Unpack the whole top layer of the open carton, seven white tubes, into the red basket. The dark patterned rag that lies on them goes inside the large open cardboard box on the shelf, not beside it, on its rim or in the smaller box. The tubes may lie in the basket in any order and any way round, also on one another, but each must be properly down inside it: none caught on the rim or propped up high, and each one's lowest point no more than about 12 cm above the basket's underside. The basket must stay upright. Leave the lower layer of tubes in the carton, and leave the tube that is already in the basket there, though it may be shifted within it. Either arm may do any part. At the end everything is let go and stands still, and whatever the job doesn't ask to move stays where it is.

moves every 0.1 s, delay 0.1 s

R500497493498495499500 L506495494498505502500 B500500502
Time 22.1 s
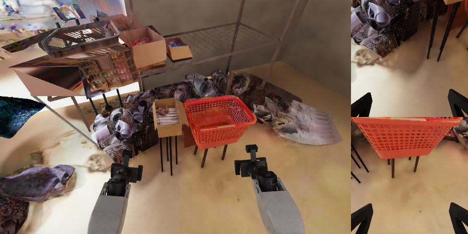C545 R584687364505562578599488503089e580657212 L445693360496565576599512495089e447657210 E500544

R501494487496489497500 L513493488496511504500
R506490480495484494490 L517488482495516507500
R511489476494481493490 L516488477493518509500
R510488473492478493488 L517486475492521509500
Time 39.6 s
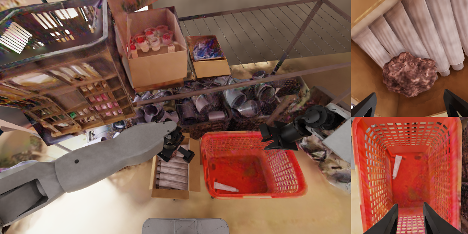C559 R585657314465594500502500600029e659595221 L493680319495599509442505419078e401617261 E500558

hold
hold
L501508500
L500516499
L500522498
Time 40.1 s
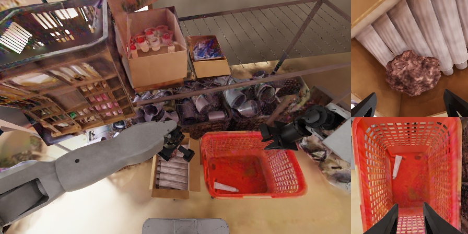C559 R585657314465594500502500600029e659595221 L493682321495599511441506419078e402618261 E500558

L500524496
L500522496
L500518497
L500514499
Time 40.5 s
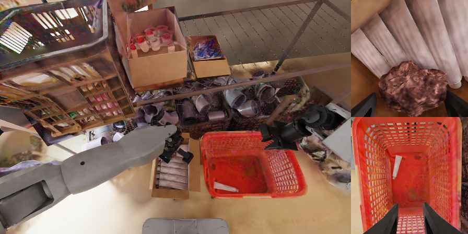C559 R585657314465594500502500600029e659595221 L492690320495599510441505419078e403620259 E500558

L500513499
L501509498
L500505498
L501502499499500499460
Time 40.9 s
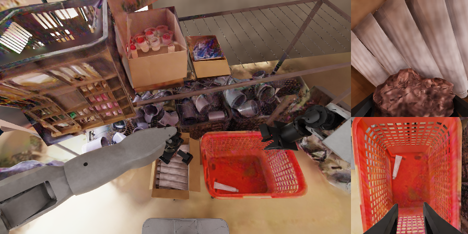C559 R585657314465594500502500600029e659595221 L492693320495599510441505419078e404621259 E500558

L501501499500500499460
L500502497500500500471
L500502497500500500473e499498502
L500501499499500500473
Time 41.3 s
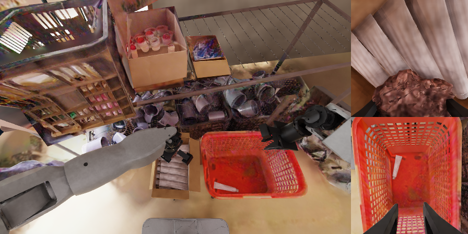C559 R585657314465594500502500600029e659595221 L493693321495599510441506419063e404621259 E500558

L500501499499500500473
L500491498
L499481498
L501468498
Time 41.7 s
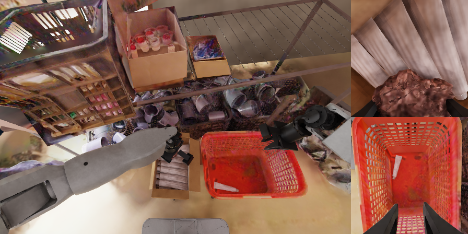C559 R585657314465594500502500600029e659595221 L494691318496600509441505420063e403619260 E500558

L500461500
L500456502
L500455501
L500465500e490480515
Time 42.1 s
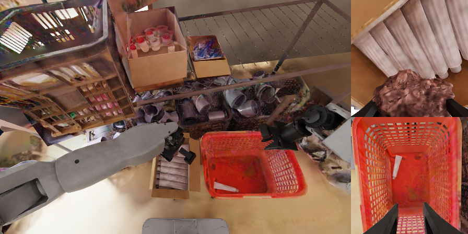C559 R585657314465594500502500600029e659595221 L494676317496600509441504420063e401615262 E500558

L500473501e491480516
L497483504
L497491505
L497498501
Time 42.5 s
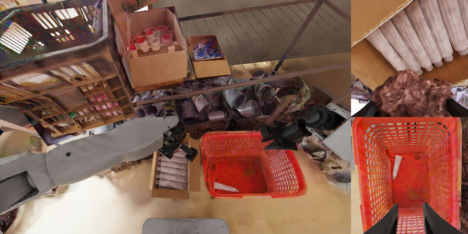C559 R585657314465594500502500600029e659595221 L495668317496599510441506420062e399611266 E500558

L498499501
L498499500
L498499500
hold
L499487503502498499490
